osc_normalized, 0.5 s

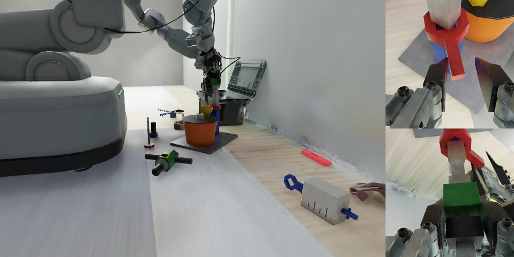R 429 77 249, 37 34 -87, -67 74 0, 32. L 425 131 146, -16 -69 -71, -97 23 0, 27. Camera 107 -903 331, 21 94 -27, 98 -22 0

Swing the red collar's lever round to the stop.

[-0.002, 0.001, 0.007, 0.000, 0.000, 0.000, -0.08, 0.024, 0.101, 0.110, 0.001, -0.004, -0.005, 0.49]
